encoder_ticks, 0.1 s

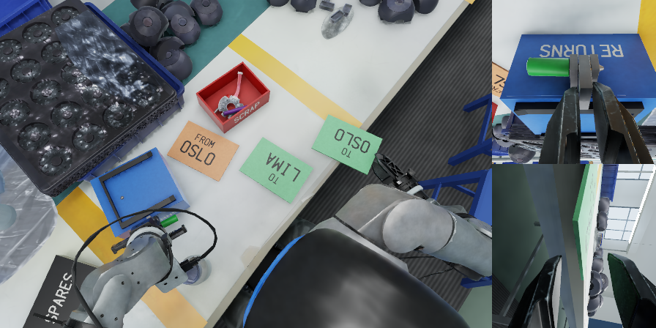R joints 53 -23 -9 31 -62 -27 -67, -14 -350 7, 90 -38 -20, 18 -7 98, 33. L joints -96 60 -89 -20 39 -34 -54, 283 56 98, 40 -18 -90, 42 91 0, 8. Camera 102 10 690, 18 -25 -95, -82 -57 0
2653,1789,1940,2396,1338,1739,1283,33,956,2736,1041,1816,2492,1660,1436,8

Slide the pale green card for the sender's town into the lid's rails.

2634,1786,1933,2379,1353,1749,1324,32,956,2736,1041,1816,2492,1660,1436,0
